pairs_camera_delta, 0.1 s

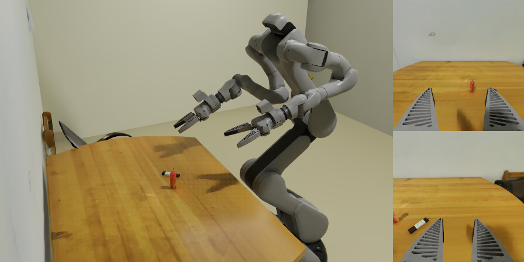R -88 -15 2017, -80 59 -8, -32 -31 90, 68. L 150 34 1691, -88 43 -17, -34 -34 88, 119. Camera 839, 0 -94 -34

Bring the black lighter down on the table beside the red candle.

R: position x=-1 y=+22 z=-27 rotation rx=+0.9 ry=+1.3 rz=-2.0 grip=-1 | L: grip=-1
